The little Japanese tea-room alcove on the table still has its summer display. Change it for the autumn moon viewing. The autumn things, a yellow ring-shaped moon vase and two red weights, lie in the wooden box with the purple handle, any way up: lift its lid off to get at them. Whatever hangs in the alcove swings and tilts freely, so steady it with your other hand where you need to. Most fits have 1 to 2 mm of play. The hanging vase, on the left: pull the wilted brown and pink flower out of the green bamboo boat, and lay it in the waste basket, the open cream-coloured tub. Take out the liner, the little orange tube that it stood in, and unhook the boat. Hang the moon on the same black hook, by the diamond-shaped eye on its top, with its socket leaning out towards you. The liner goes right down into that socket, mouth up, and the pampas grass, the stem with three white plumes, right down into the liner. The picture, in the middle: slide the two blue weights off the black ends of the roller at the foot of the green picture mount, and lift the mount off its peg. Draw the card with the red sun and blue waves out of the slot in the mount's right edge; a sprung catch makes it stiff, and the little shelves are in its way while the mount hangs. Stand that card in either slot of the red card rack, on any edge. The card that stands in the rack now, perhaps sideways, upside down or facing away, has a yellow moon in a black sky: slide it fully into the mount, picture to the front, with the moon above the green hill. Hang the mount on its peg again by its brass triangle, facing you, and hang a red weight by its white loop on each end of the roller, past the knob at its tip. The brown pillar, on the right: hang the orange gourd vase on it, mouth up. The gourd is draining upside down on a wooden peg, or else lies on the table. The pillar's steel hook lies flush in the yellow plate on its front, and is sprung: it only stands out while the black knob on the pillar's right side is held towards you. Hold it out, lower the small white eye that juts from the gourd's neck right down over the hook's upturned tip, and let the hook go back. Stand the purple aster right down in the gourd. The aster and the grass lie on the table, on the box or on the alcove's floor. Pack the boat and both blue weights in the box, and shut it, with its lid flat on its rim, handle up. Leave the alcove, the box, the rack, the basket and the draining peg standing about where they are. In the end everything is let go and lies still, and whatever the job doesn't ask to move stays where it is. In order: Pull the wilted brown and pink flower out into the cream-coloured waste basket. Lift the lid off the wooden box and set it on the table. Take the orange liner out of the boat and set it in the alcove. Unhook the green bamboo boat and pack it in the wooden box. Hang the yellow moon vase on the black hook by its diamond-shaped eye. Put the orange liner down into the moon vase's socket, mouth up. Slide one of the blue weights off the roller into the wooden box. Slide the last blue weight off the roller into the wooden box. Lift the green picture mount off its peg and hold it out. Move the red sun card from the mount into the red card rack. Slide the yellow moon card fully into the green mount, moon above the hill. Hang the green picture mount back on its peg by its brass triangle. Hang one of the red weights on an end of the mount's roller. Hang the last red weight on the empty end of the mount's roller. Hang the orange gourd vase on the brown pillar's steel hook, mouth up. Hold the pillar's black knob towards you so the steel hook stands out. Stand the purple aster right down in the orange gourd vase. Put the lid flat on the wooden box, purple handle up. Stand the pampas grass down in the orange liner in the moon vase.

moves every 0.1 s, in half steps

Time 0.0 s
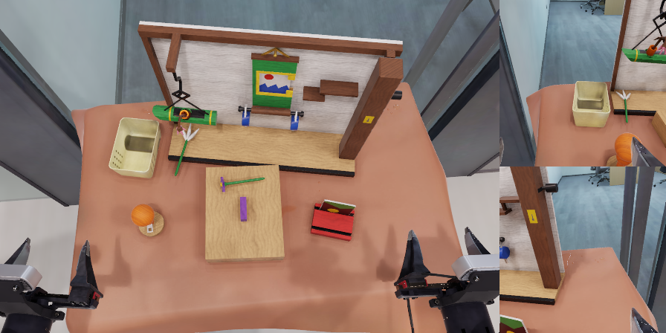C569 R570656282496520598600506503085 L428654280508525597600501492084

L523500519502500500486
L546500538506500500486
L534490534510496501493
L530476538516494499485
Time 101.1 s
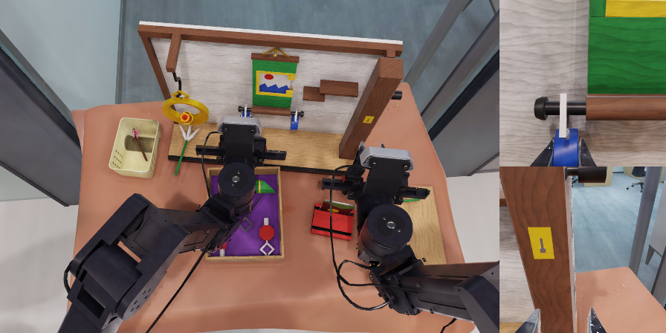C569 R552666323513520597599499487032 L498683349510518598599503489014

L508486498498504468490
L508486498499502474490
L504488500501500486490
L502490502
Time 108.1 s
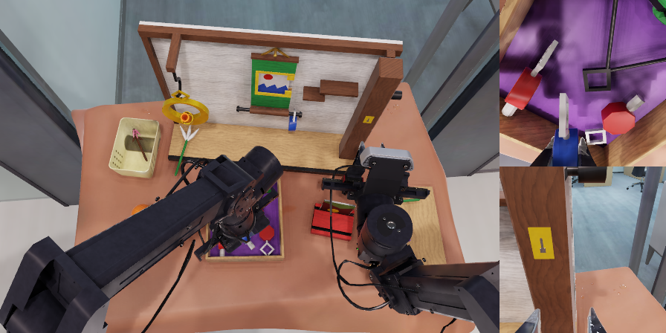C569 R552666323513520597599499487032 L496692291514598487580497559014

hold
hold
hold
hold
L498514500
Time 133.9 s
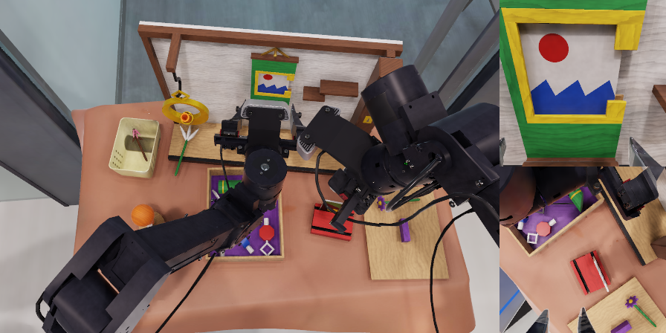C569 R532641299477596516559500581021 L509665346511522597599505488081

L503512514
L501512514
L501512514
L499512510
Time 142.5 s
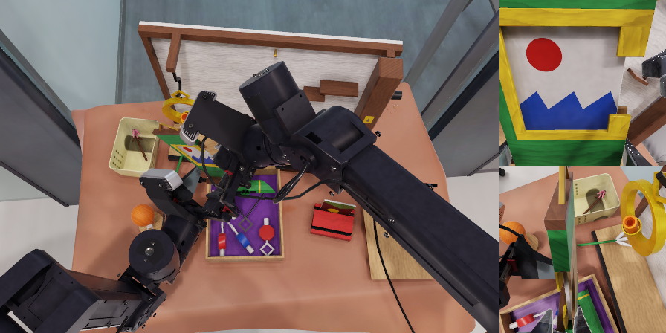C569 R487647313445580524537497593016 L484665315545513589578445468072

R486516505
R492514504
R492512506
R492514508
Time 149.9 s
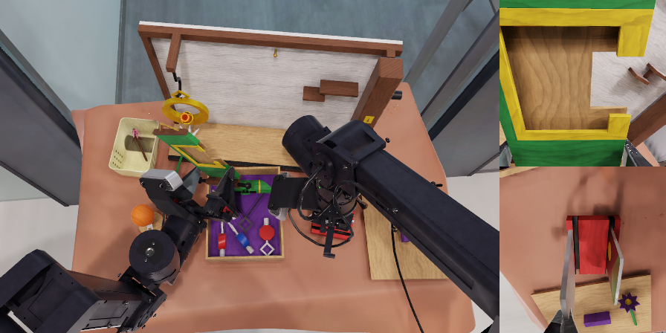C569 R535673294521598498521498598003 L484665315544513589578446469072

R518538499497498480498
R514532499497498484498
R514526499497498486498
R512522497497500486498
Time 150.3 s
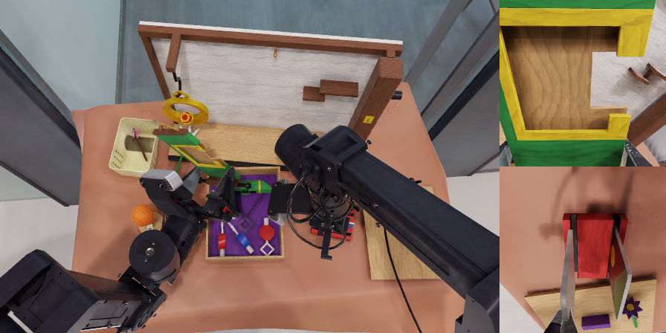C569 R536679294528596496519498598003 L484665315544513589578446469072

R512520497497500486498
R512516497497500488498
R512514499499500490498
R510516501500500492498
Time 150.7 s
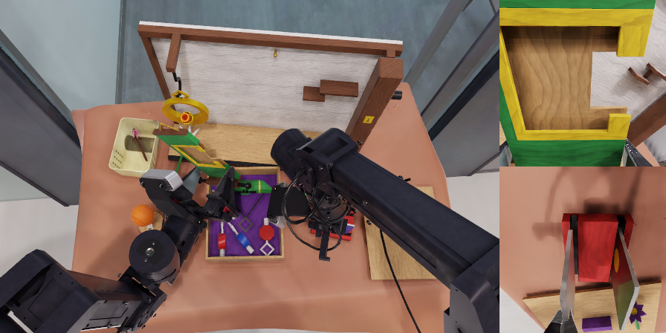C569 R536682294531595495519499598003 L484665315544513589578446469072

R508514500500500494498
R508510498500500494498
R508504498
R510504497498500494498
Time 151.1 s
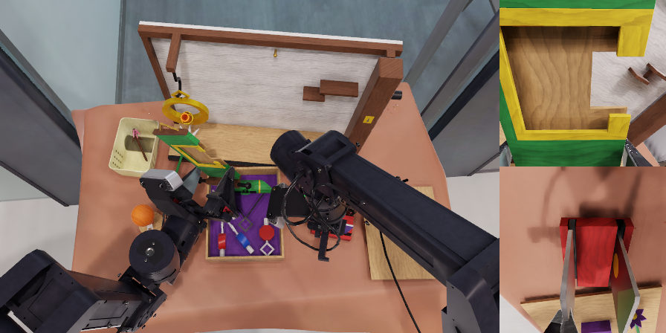C569 R536683294531595495519498598003 L484665315544513589578446469072

R510502499498500494498
R510502499498500494498
R508502496
R506500498
hold
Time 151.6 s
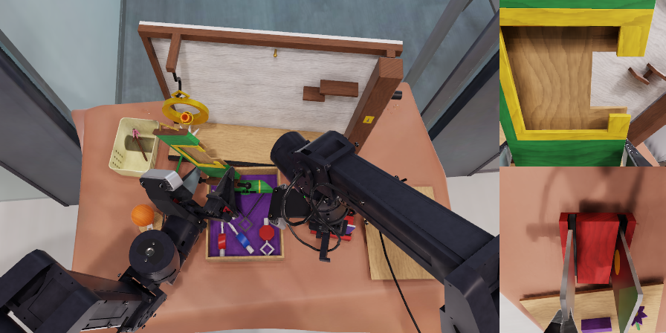C569 R537683294533594495519499598003 L484665315544513589578446469072

hold
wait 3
R500504502502498500498
R502508502502496500498
R502510502
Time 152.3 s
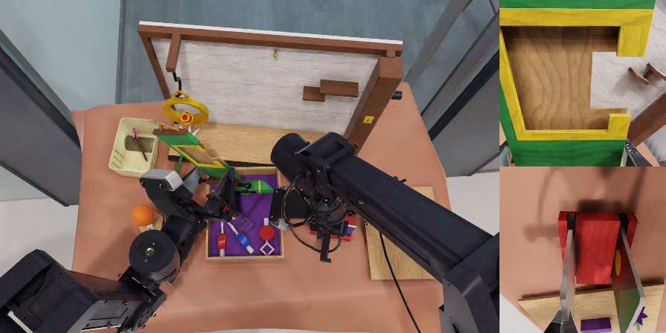C569 R538684294534594495518498598003 L484665315544513589578446469072

R500508502
R500508502
R500508500
R500512500
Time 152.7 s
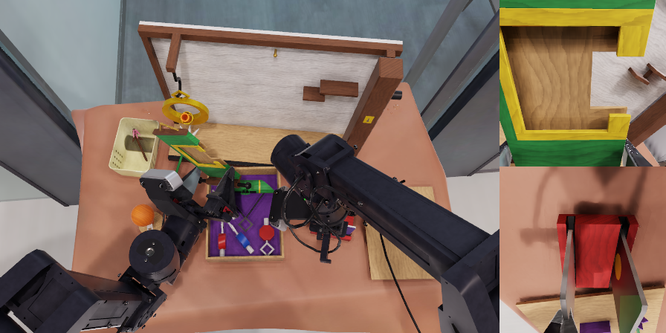C569 R538685294534594496518498598003 L484665315544513589578446469072

R500516500
R500514502
R498508502
R498504502
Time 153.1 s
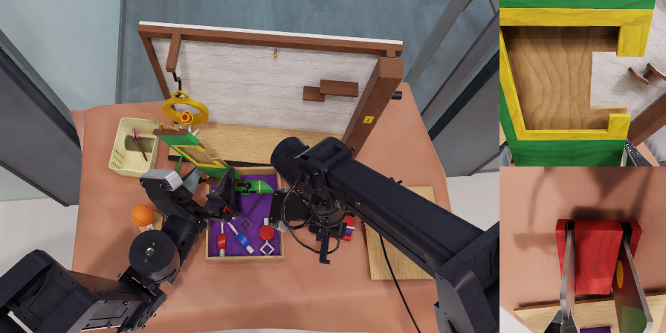C569 R538687294534594496518498598003 L484665315544513589578446469072

hold
hold
R500502500500498502514 L499482480
R500502500500498502512 L496462458
R500500500500500502508 L495454450
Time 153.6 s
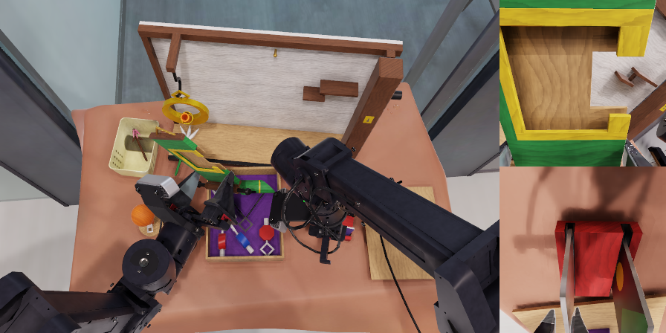C569 R538687294534594496517498599013 L485659309546511588577445467072

L490462451
R492478500 L491484472496498504490
R486456501 L495504490494498504490
R481450513500502492500 L496516498494498504490
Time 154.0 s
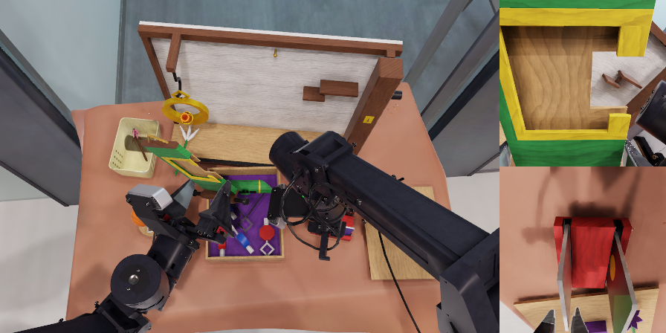C569 R537684295534594496517498599013 L484654304546511588577445467072

R481456523497502484500 L498512500
R484476531495504478500 L498508500
R494488530495504478500 L498508500
R499492526495504480500 L498508500
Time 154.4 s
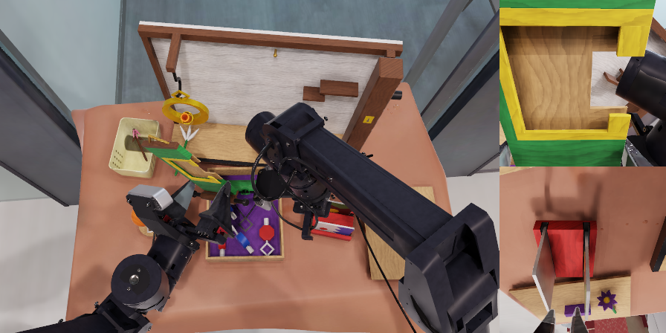C569 R532679302542591495518497598013 L484654304546512588577446467072

R499492520497502484500 L500506500
R506502508497502486500 L500504500
R510510503499502488500
R512514501499502490500
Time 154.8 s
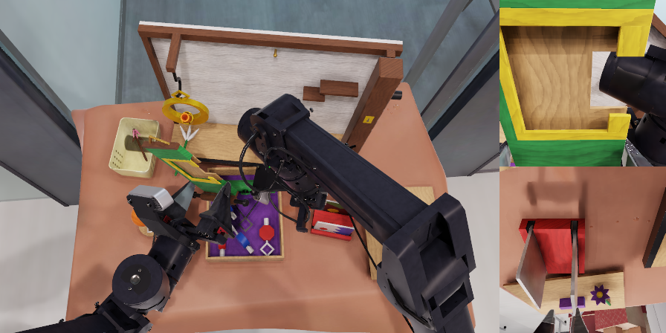C569 R532680305550587493519497598013 L484655304545513588578446468072

R510512503498502492500
R510512504498502492500
R512512503498502492500
R510508503500500492500
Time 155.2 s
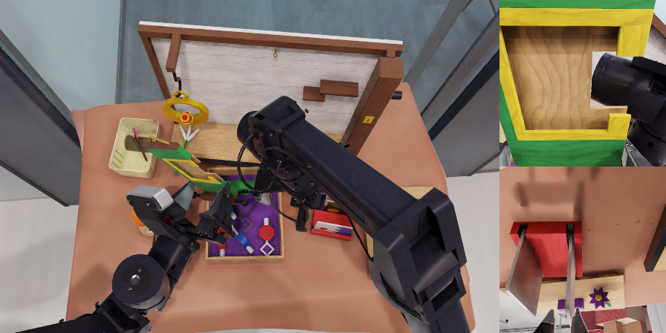C569 R533682306552585492519497598013 L484655304545513588577445468072

R508502500
R506500500
hold
hold
hold
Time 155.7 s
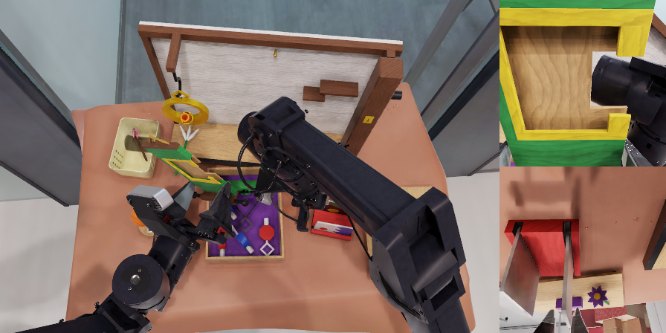C569 R533682306554584492519497598013 L484655304545513588577445468072

R508510496
R514522495
R514522499
R510514503502498502500
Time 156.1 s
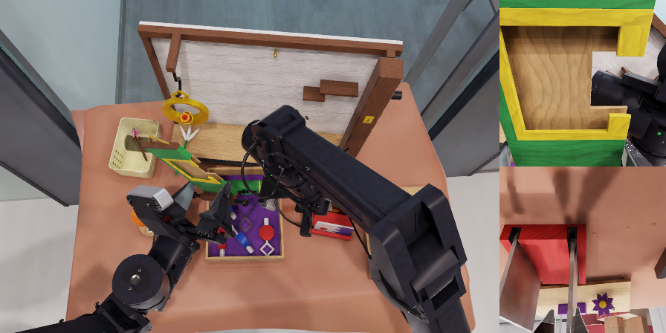C569 R536687304555583491519498598013 L484655304545513588577445468072

R506508504
R506504504
R502502504
R502498504
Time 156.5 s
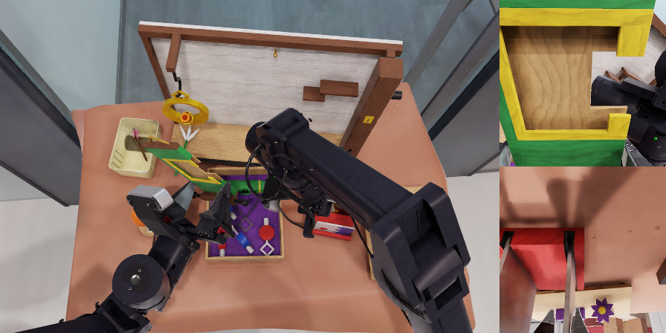C569 R537688304555583491519498598013 L484655304545513588577445468072

R502496504502498502486
R500496502502498500486
R500494502
R500494502
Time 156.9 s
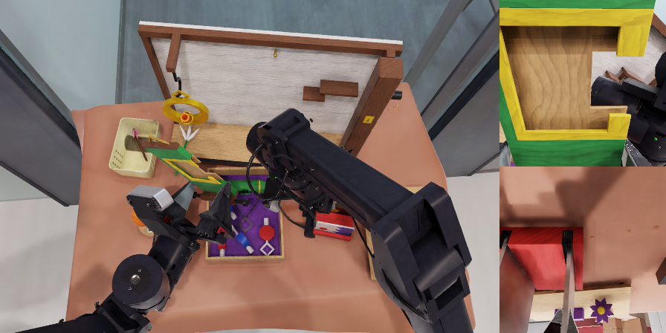C569 R537689305555583492518498598003 L484655304545513588577445468072

R498494502
R498496502
R500490502
R500482502
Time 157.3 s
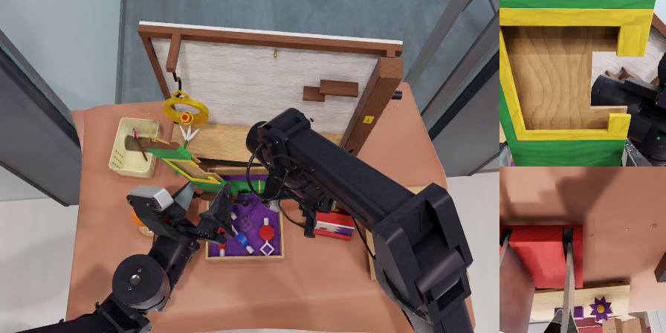C569 R537688305555583492518497598003 L484655304545513588577445468072

R500468500
R500458500
R502470498
R502486496
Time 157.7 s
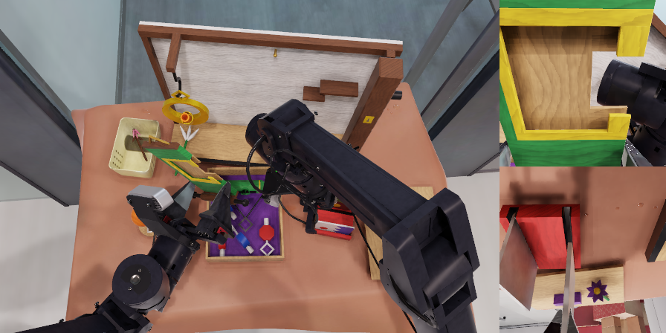C569 R537682305554584493518496598003 L484655304545513588577445468072

R502498496
hold
hold
R500490498501500516498
R500480498504500532498
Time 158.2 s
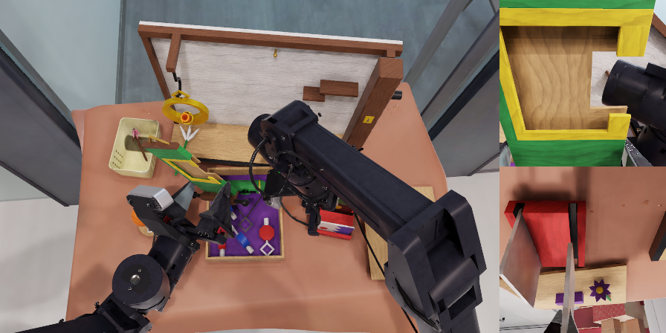C569 R537681304550586493518497598003 L484655304545513588577445468072

R498478504508500542498
R496484506510500545498
R492490504508498544498
R490490503510498547498
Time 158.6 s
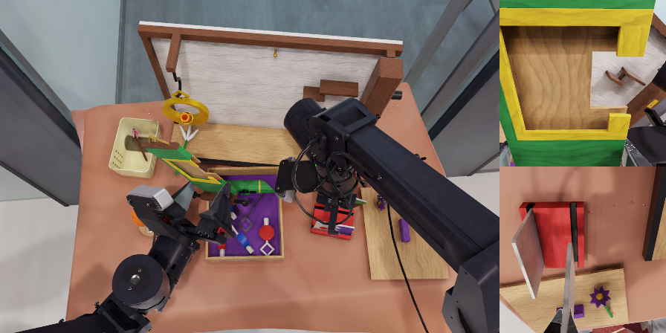C569 R539676304530595497520496598003 L484655304545513588577445468072

R492490504510498547498
R492490506510498547498
R492490506510498547498
R490490505510496547498
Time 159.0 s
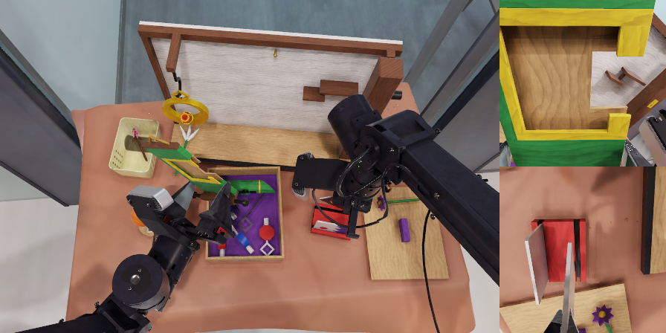C569 R541674303500600503521497598003 L484655304545513588577445468072

R492488506512496547498
R492488506512496547498
R494492506512496549498
R494494506512496549498
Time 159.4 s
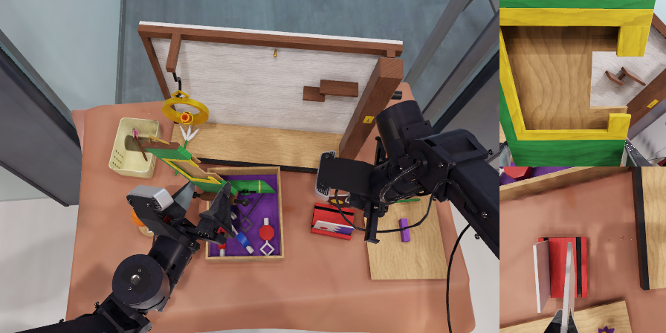C569 R544673302473596509522497598003 L484655304545513588577445468072

R496498506512496549498
R494500508512496549498
R494504508512496549498
R492502508514496549498
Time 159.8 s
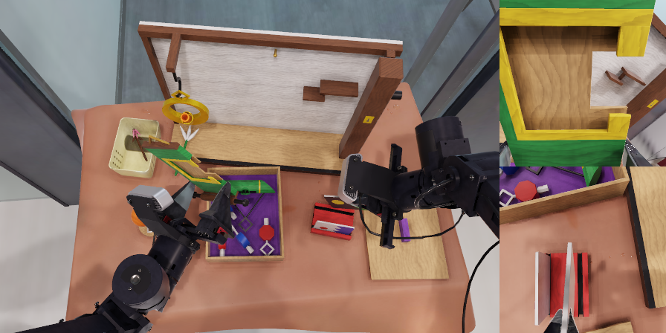C569 R546675302452587513523499597003 L484655304545513588577445468072

R492502508516496549498
R492504508514496549498
R494508508514496549498
R494510508513496551498
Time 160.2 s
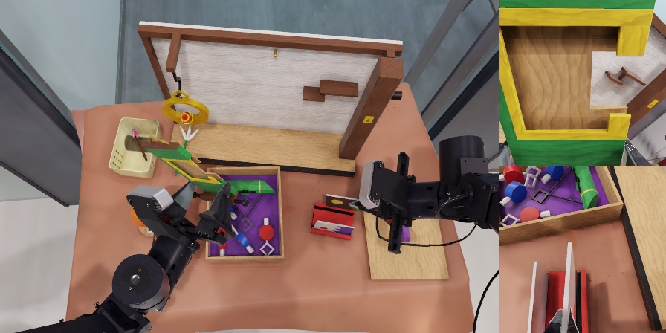C569 R547678302431570518524499597003 L484655304545513588577445468072

R494516508512496537498
R494518506509496520498
R494516506507496512498
R494512502505496512498
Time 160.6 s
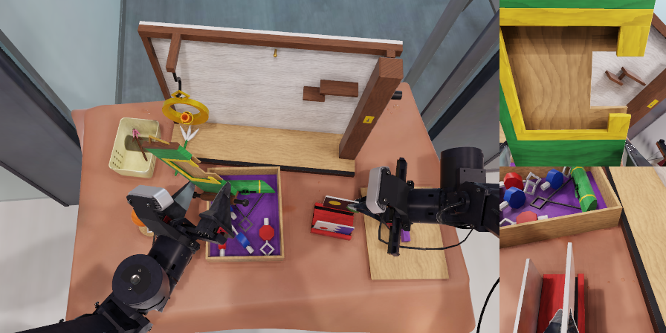C569 R547683302422560520523498597003 L484655304545513588577445468072

R496510502503498510498
R496508502503498510498
R496506502503498510498
R494506502501498510498
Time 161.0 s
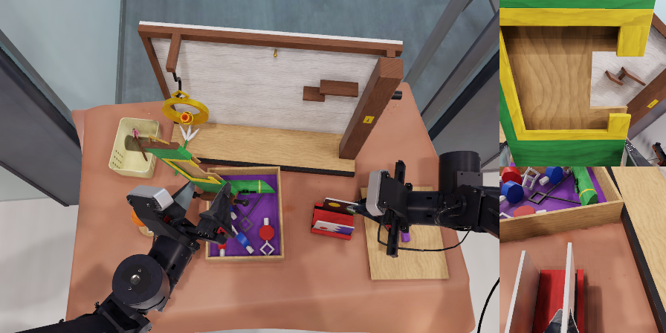C569 R548687302421559520523498597003 L484655304545513588577445468072

R494506502502498508498
R494504500502498508498
R494498500504498508498
R494496500504498508498
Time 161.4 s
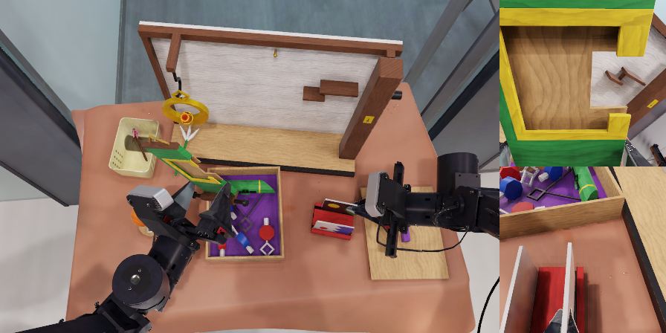C569 R548688302421558520523498597003 L484655304545513588577445468072

R494494502502498508498
R494494500502498508498
R494494500502498508498
R496494500502500506498
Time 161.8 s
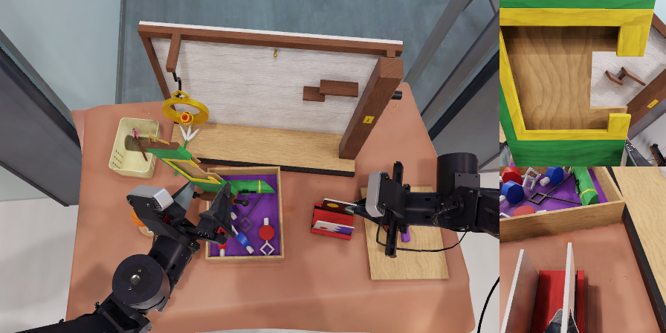C569 R547688303420556520522497597003 L484655304545513588577445468072

hold
hold
hold
hold
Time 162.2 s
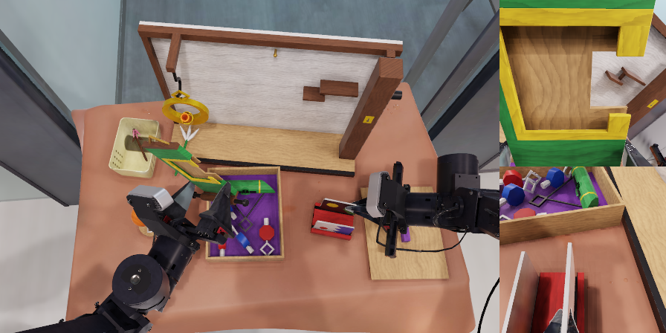C569 R547688303419555520522497597003 L484655304545513588577445468072

hold
R498502502498498500498
R496504502
R494508502498496500498
